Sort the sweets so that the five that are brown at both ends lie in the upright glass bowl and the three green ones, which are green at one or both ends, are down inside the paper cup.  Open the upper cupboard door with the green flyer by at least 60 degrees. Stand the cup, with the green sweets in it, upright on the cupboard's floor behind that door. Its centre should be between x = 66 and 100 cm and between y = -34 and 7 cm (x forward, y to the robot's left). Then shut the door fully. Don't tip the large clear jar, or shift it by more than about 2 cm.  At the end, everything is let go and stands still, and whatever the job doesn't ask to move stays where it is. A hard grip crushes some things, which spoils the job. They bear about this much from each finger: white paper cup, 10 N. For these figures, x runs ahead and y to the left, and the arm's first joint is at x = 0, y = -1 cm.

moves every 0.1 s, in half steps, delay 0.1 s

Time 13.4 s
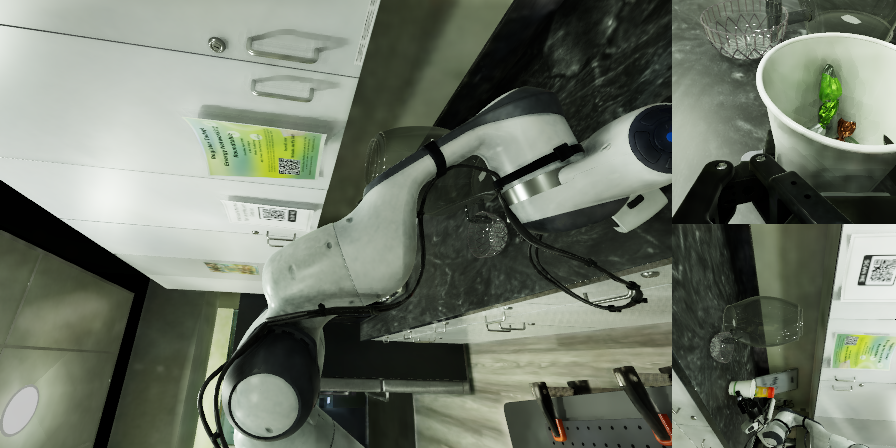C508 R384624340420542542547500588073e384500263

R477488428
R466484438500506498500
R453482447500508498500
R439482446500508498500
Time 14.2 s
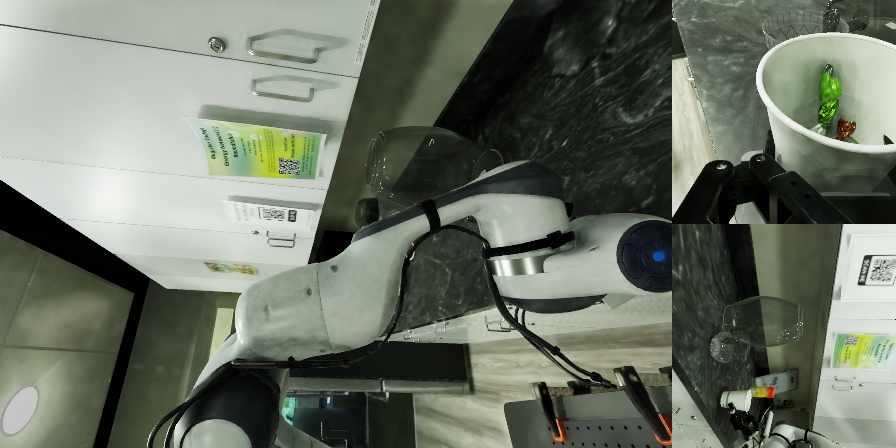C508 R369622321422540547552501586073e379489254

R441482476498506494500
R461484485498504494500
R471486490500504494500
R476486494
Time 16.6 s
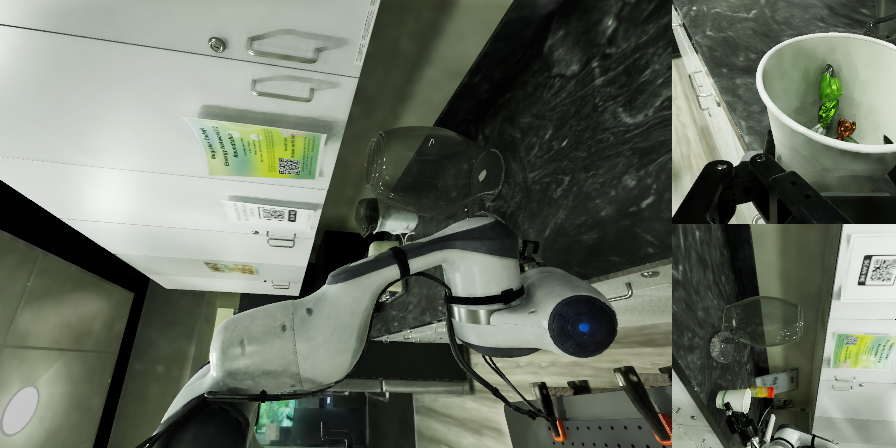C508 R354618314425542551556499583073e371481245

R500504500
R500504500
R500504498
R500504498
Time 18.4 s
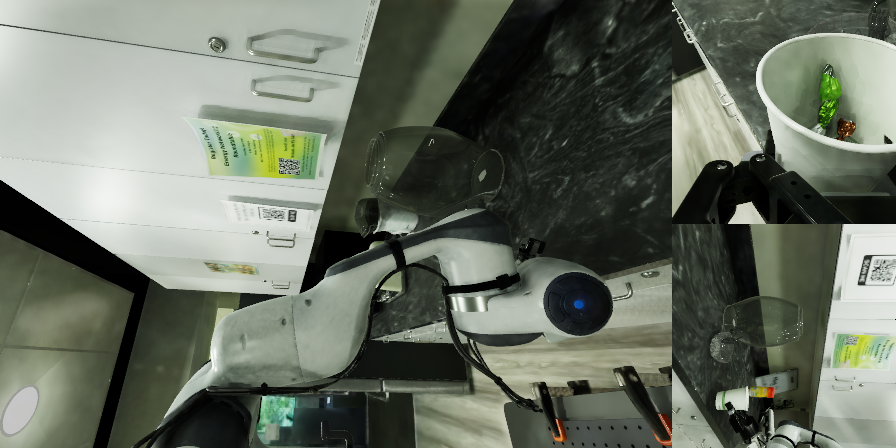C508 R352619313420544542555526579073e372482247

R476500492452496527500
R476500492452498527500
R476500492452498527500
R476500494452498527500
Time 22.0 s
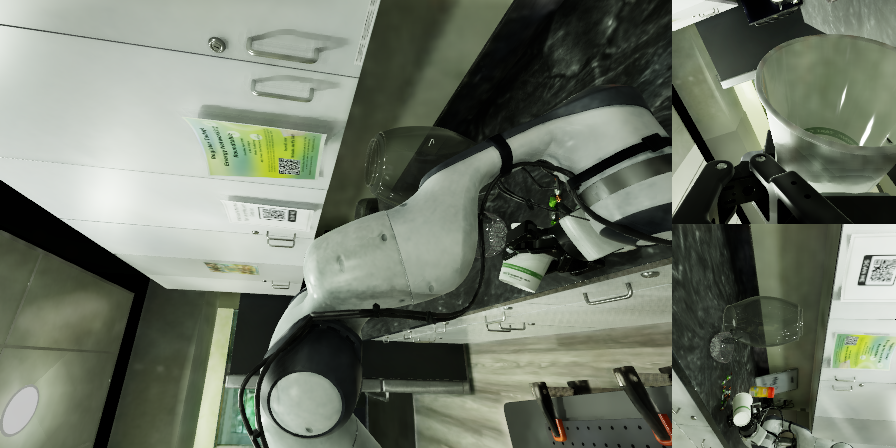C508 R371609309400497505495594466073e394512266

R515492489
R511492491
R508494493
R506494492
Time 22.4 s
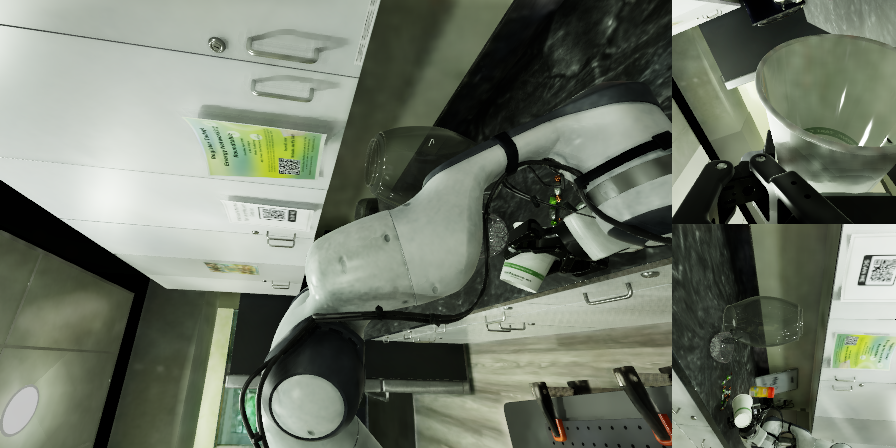C508 R372609309400496505494594465073e394512266

R506494492
R506494494
R504496496
hold
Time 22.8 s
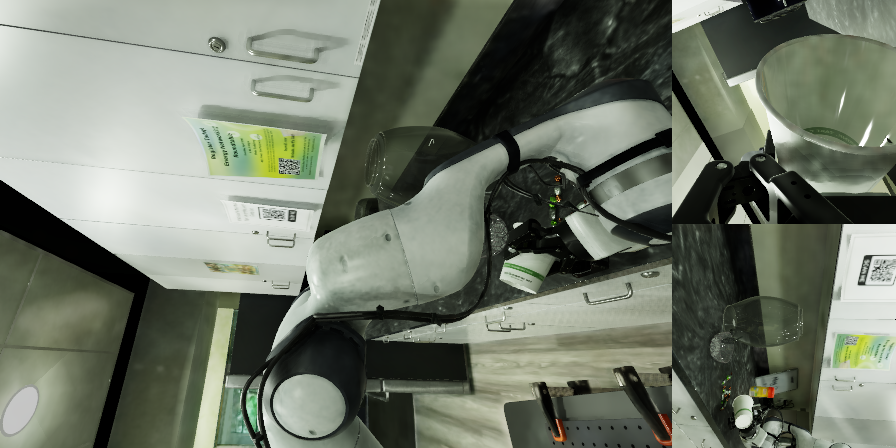C508 R372608308400494505493593465073e395512266

hold
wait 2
R504502502504502494500
R512502505509504487500
R522502507518508477500
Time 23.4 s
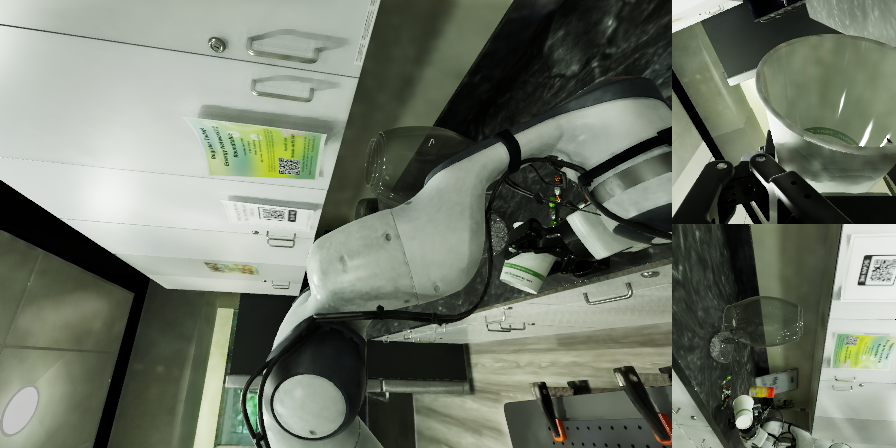C508 R373608308400495505493594465073e395512265

R529502512524512467500
R535498514529516458500
R535494514531518454500
R533492512533520452500
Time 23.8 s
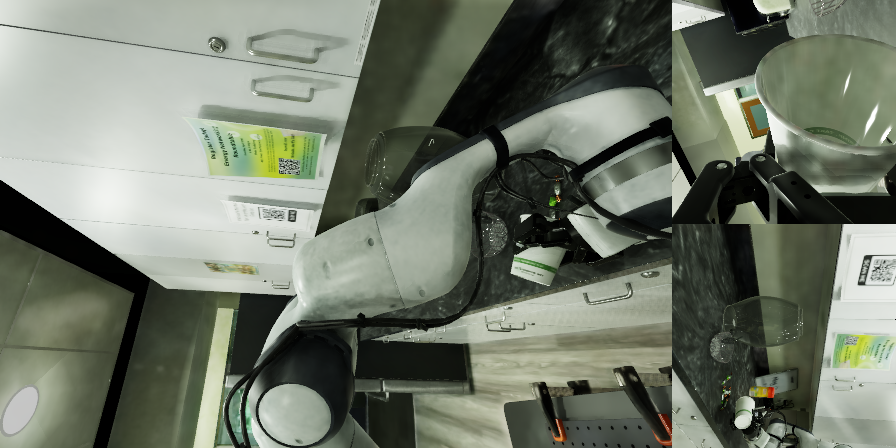C508 R381610310401510510508597476073e393507263

R529490512535522452500
R527490512535522452500
R527492512537524454500
R527492514537524454500
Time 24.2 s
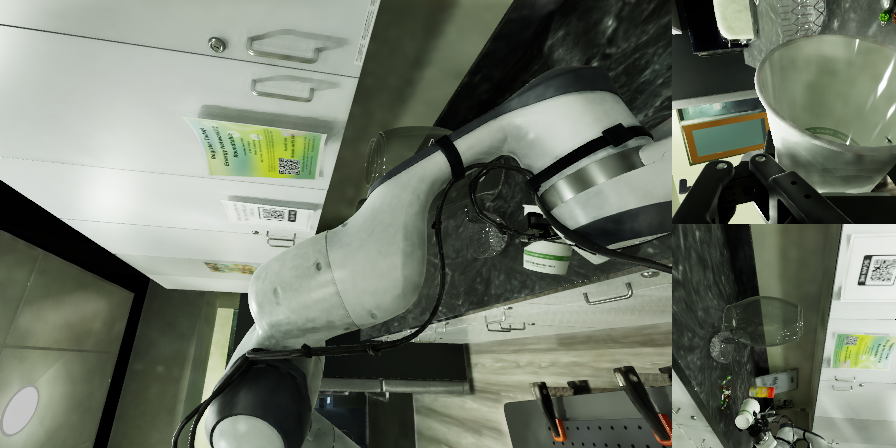C508 R388610313407530520529595490073e389498258

R527494512537524454500
R527494512535524454500
R527494510535524454500
R529496510535524454500
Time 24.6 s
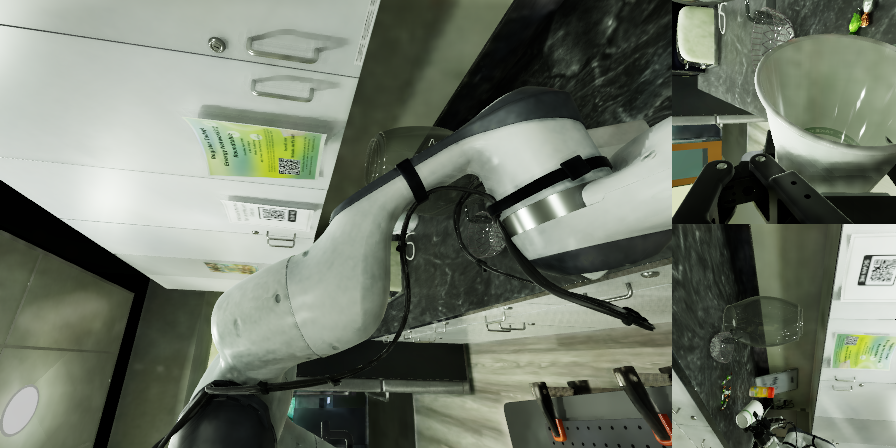C508 R395611316418546534549587502073e384490251

R530498508535524456500
R530500506535524456500
R530504504535524456500
R532506502535524454500
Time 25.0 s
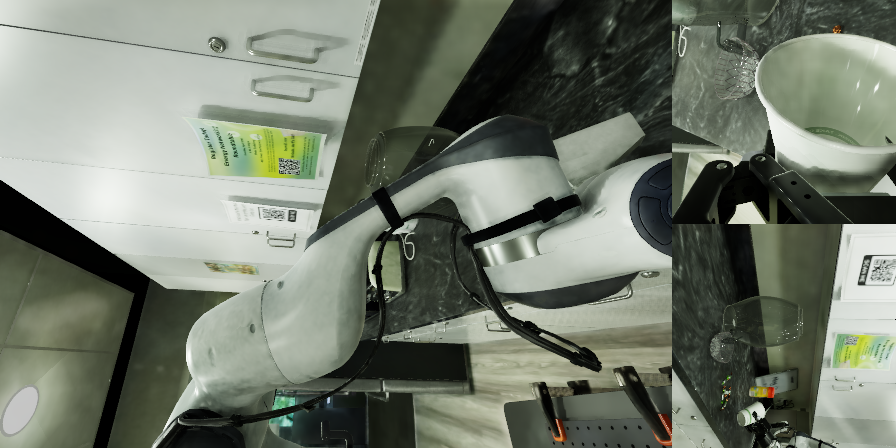C508 R402612319433555550567573510073e381484246

R532508500533522454500
R532510500531522454500
R534510500531522454500
R534512498531522454500
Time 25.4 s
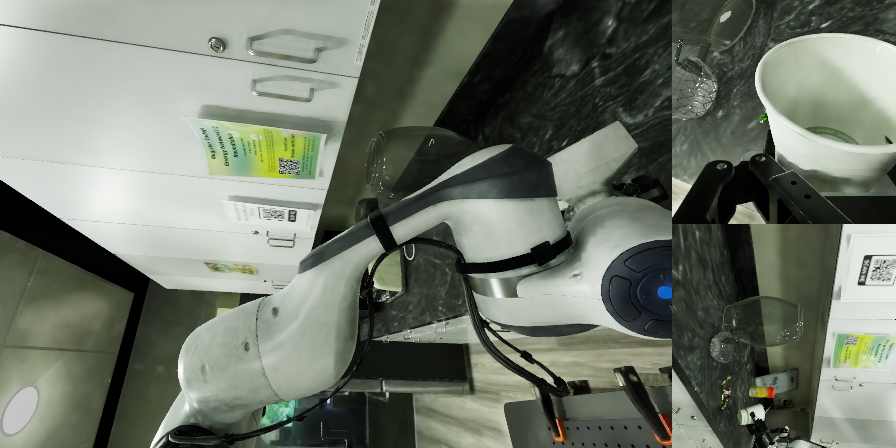C508 R410614322451558565583554514073e378482243

R532516496529522454500
R532518496529520454500
R532520494527520454500
R534522494527520456500
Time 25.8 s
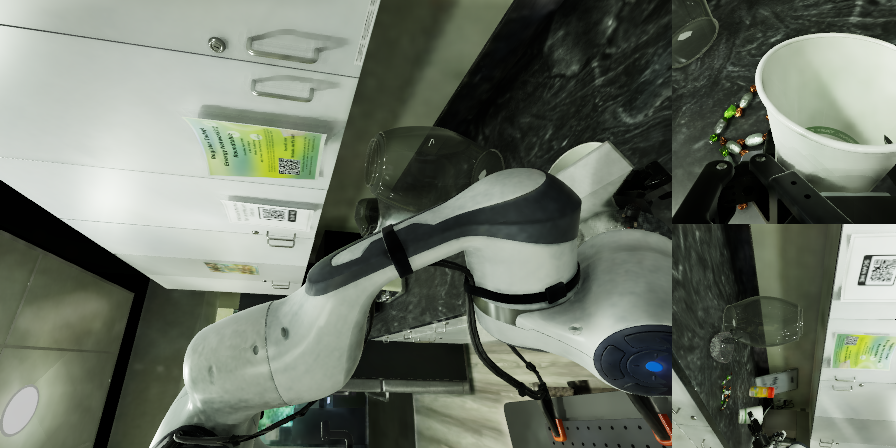C508 R417616325471553579594531514073e378482244

R537528492525522455500
R535532492523520459500
R531532492520518463500
R521540489516514473500
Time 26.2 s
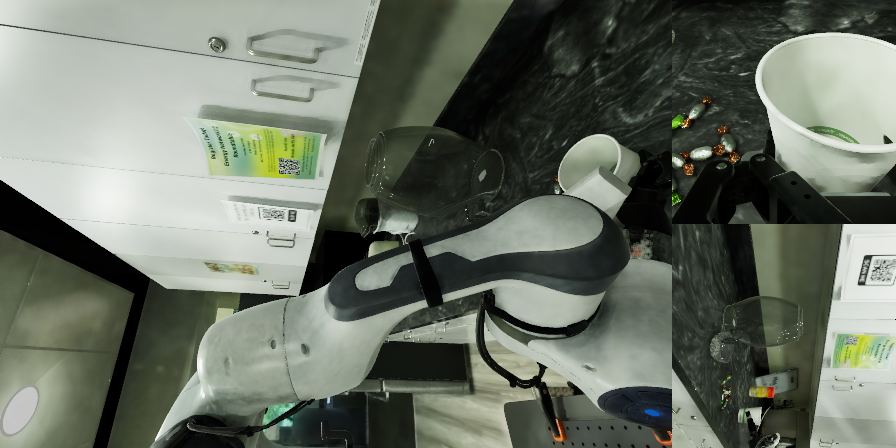C508 R423618327489546588599508508073e379484246

R513546485509510481500
R507544482505508488500
R503540482500508494500
R503536486500506496500
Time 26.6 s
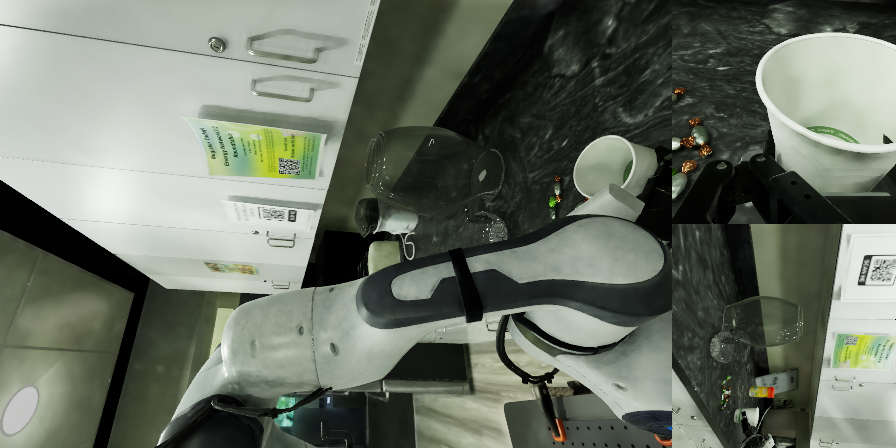C508 R425623327495542591600500506073e381488250

R501532490500506498500
R501526490
R501528488498506500500
R501528488498506500500
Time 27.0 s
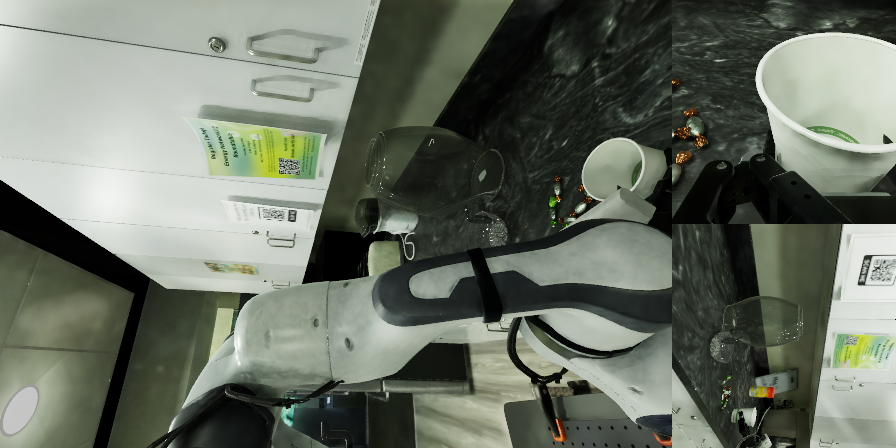C508 R425626327495541591600500506073e383490252

R503528488498506500500
R501526488498506498500
R501522488498506498500
R501516488498506500500
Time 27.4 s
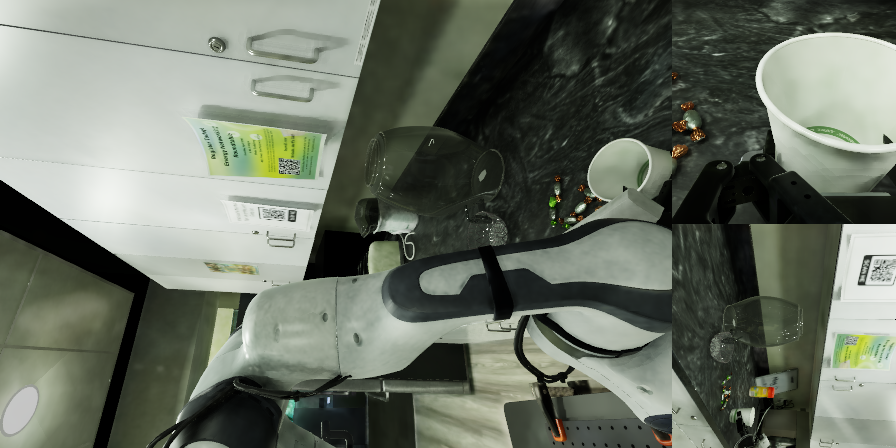C508 R425628327495542591600500506073e384491254

R501512488
R501510488498506500500
R501510488498506500500
R499510486
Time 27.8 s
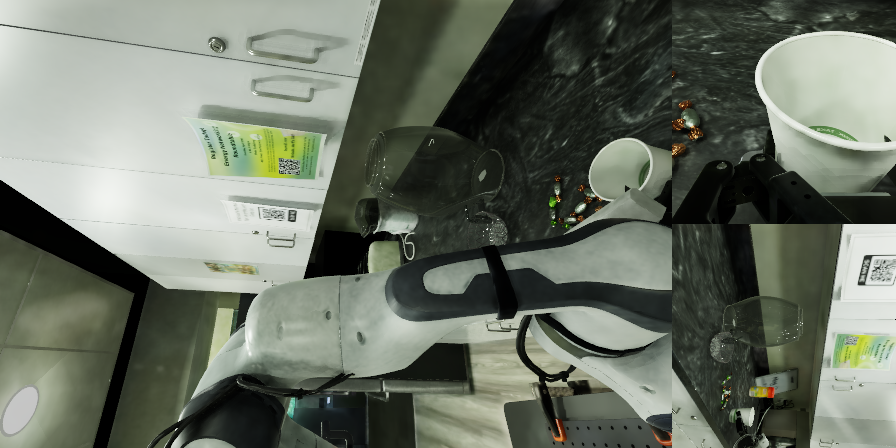C508 R426629327496541591600500505073e384492254

R497508488
R497506490
R495502492
R496498496
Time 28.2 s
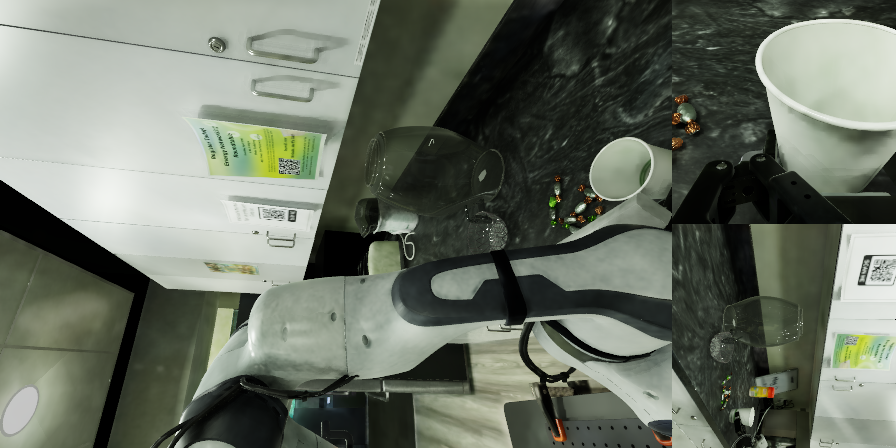C508 R426630326497542591600500503073e385492254

R498496498
R498494500
R498494500
R498494500
R498494500
R498494500
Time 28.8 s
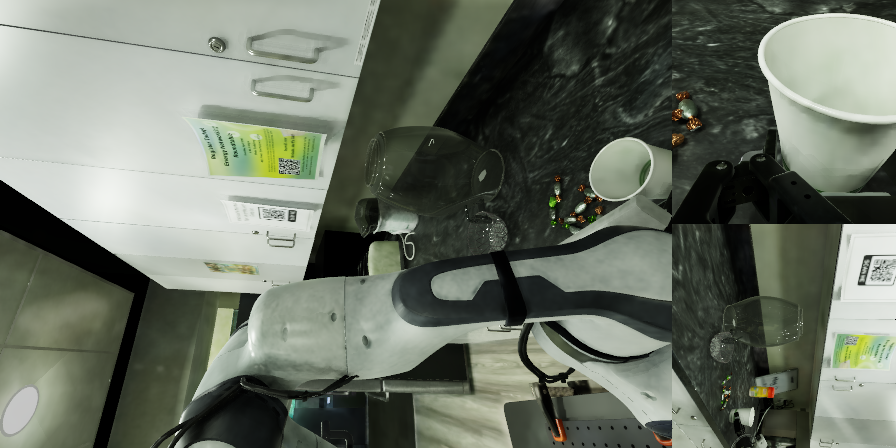C508 R425630325497542590600500503073e385492254

R500496500
hold
hold
hold
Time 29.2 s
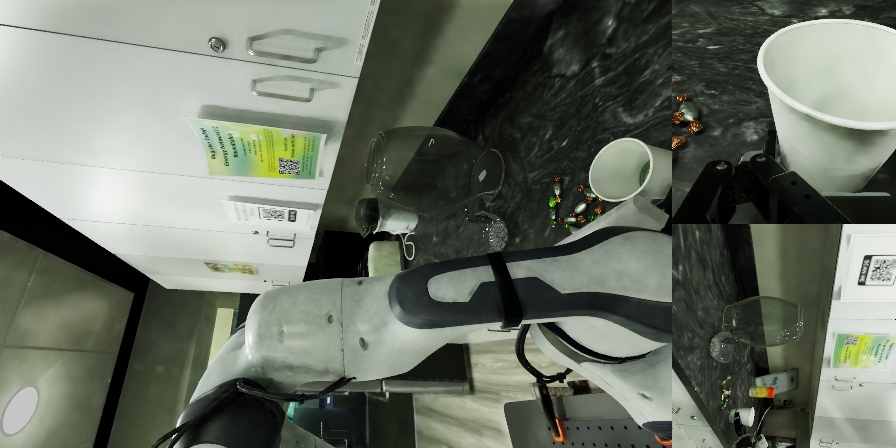C508 R425630325498542591600499503073e385491253

hold
R500502500500500500514
R500502500500500500514
R500502500500500500512
hold
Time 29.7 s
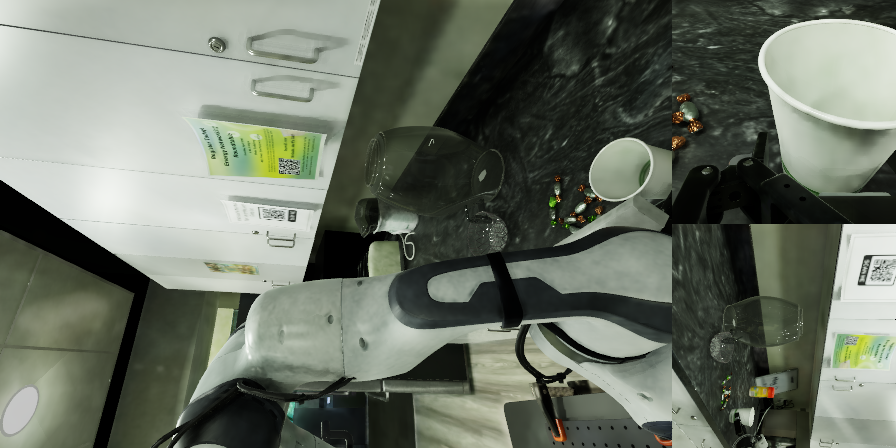C508 R425630325498542591600499503087e385491253

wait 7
R499492482
R500484462
R502470436
R501454418502496500500
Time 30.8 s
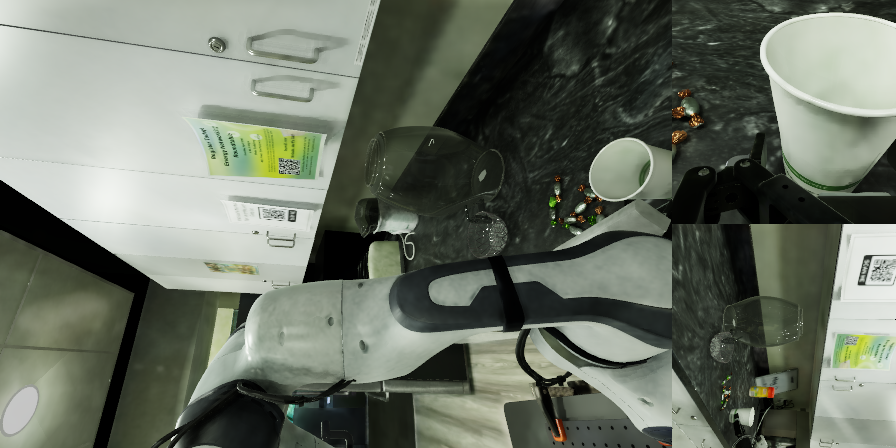C508 R426630322499544590600499502087e385490252

R501444418
R496434432505482490500
R491430445505470482500
R486432465504460476500
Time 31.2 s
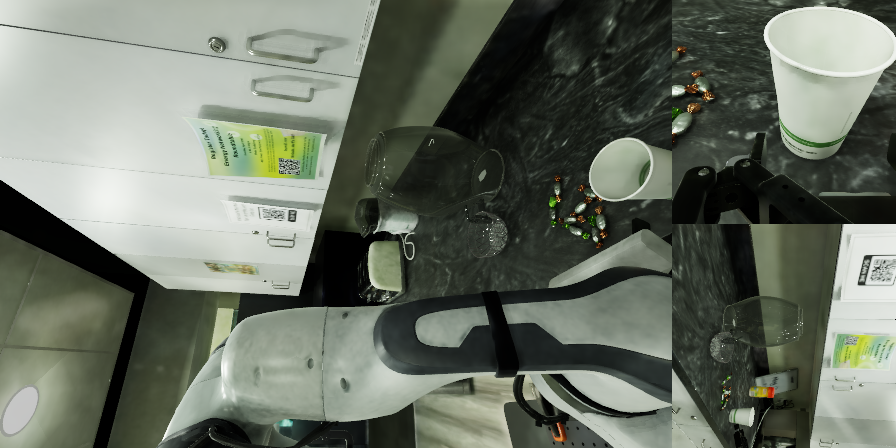C508 R426625311494545589600495509087e384486245

R485438477502456474500
R487444485502454474500
R489450487500452472500
R495454488498452470500
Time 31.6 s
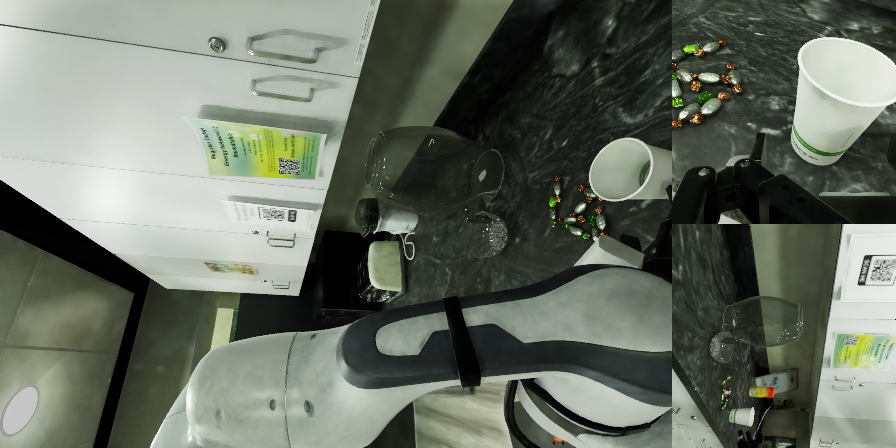C508 R423617309481546587593482531087e382481239

R499456488498452470500
R501456488496454470500
R503458488496454470500
R503458488494452468500
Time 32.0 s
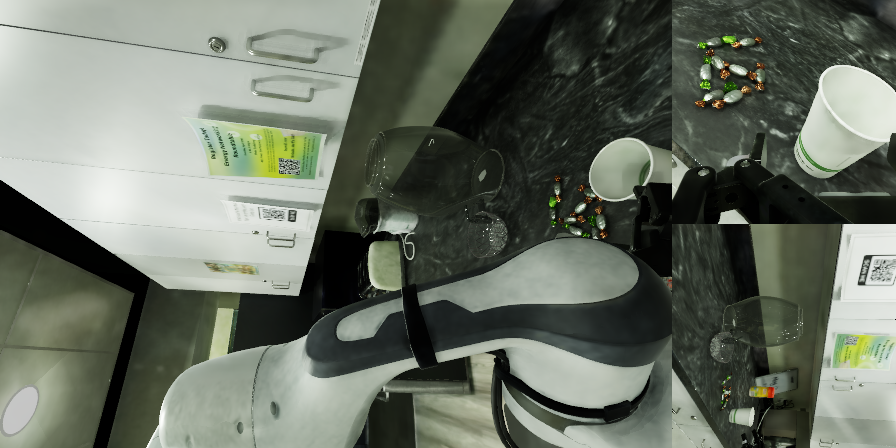C508 R422611307468550580580469551087e379479234

R501460490494452468500
R501462490494452468500
R499462490494452468500
R495468490494454468500
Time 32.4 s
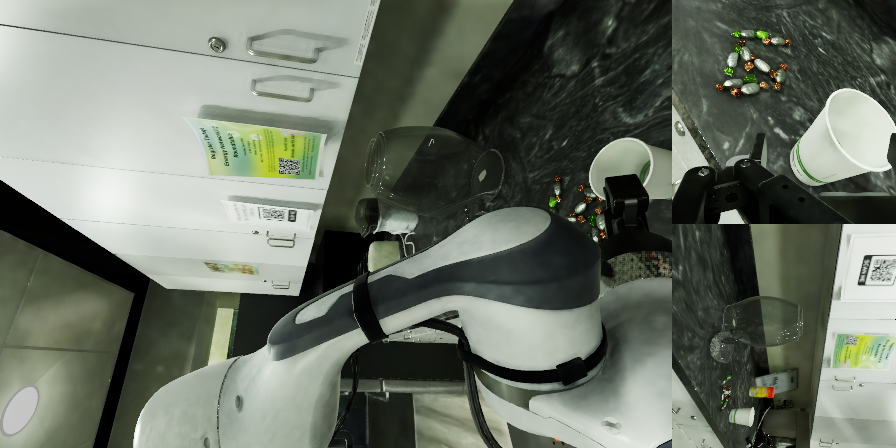C508 R420606306458557570559459569087e377476231

R489470489494454468500
R478478493494454468500
R472482494494452468500
R464486498494452468500
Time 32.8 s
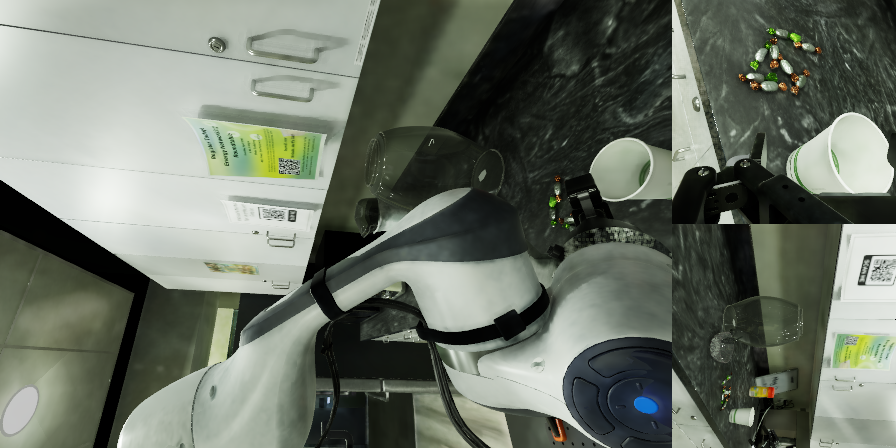C508 R416602305452565559535452581087e373474227

R460490499494452468500
R456492499496452468500
R454494497496452468500
R452494493496454468500
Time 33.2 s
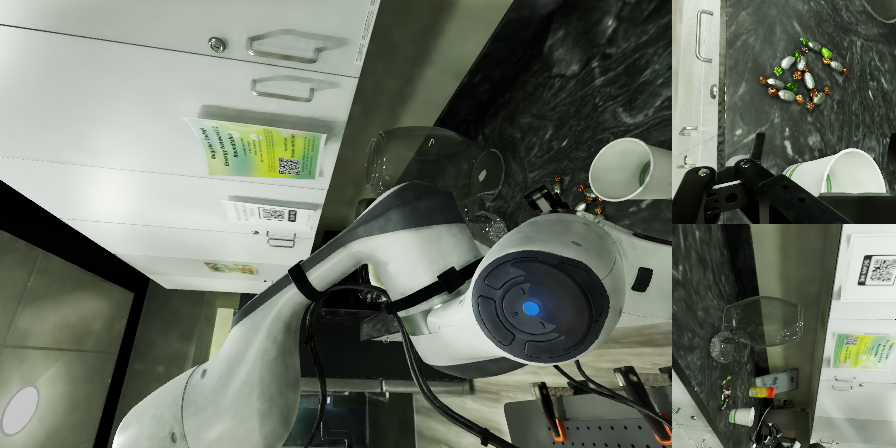C508 R409601307450574546506450587087e370473225

R450494493496454468500
R450492493496454466500
R450490493496454466500
R450490493496454466500
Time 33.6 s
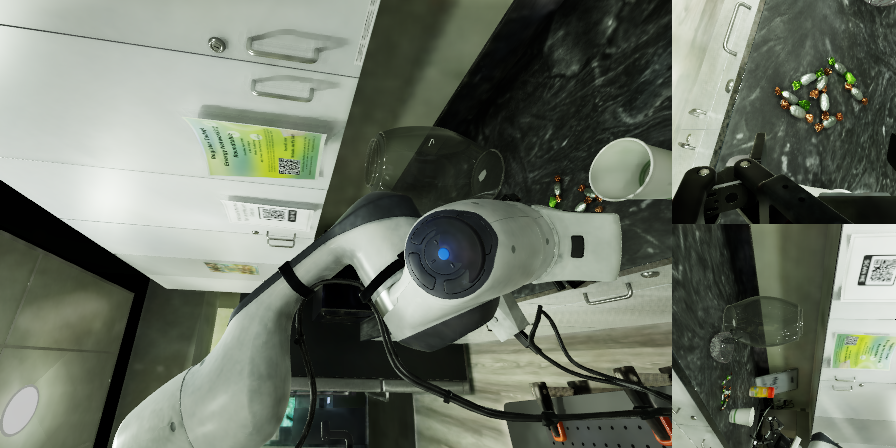C508 R401601308453582533478453586087e366471222

R452490493496454468500
R456492497496454468500
R458492501496454468500
R461494510496454468500
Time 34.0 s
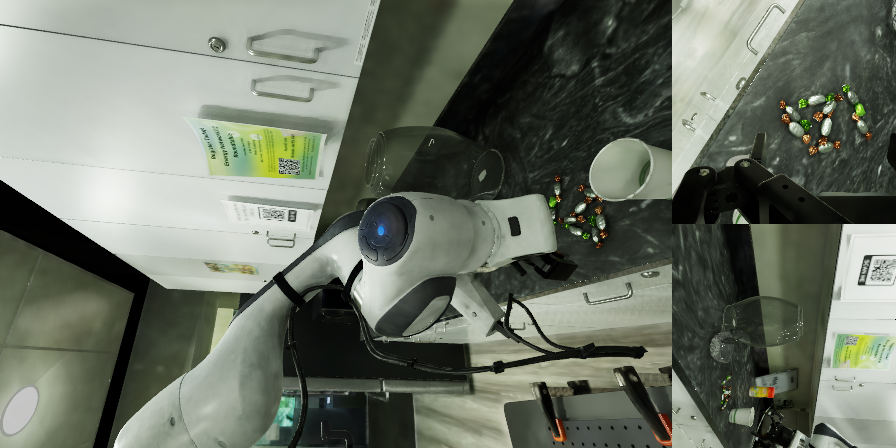C508 R393600308460589521451460577087e362470218

R463494518496454468500
R468496526496456466460
R470496532496458466460
R473496542496458468460
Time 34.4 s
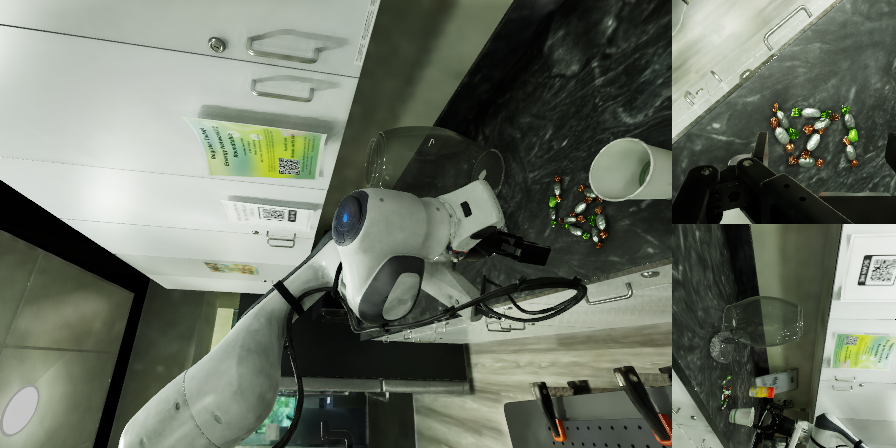C508 R386600312471595512427470562075e360470218

R477496551496458468460
R482496563494458468467
R487500575494460466477
R490506588494460466487
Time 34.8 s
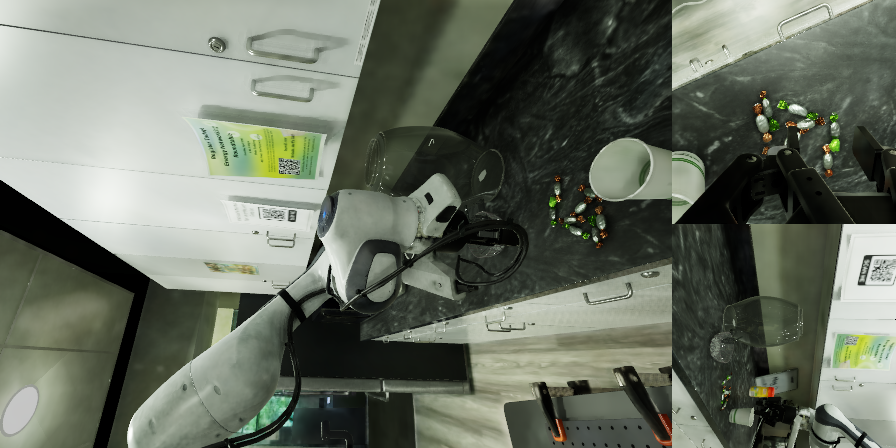C508 R380599318484598506411483542035e358470221

R494510592494462468500
R501512574494474476500
R506512570493478478500
R510510565495480480500
